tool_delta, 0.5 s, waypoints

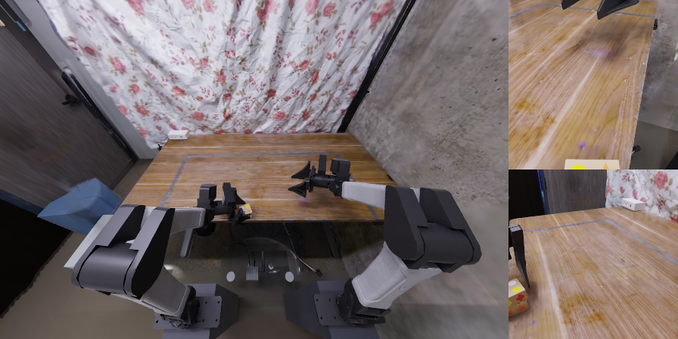R 170 522 408, -92 18 35, 36 1 93, 74. L -49 600 314, 88 36 30, 33 -1 -95, 74. Camera 644, -1 72 69, 100 1 0

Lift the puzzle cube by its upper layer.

R500500500 L501499500500500500456
